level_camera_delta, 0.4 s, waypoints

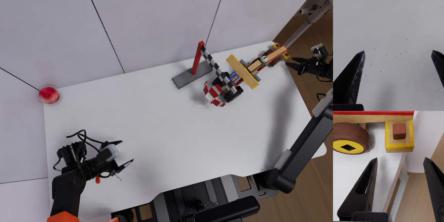R 605 797 482, -54 54 65, 83 18 53, 53. L -157 708 45, 64 64 43, 57 -2 -82, 79. Camera 823, 0 96 28, 100 0 0

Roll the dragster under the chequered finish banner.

R495475504506497499501 L500500500500500500501
